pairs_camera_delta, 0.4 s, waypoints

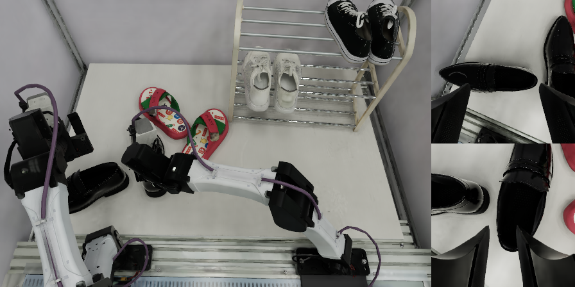R -206 58 911, -48 -27 83, 86 -34 38, 32. L -380 9 800, -31 -29 90, 92 -34 20, 87. Camera 975, 0 -50 -86

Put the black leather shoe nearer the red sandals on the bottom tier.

R: position x=-6 y=+13 z=+5 rotation rx=-0.9 ry=+0.0 rz=-0.5 grip=+1 | L: position x=+0 y=+0 z=+0
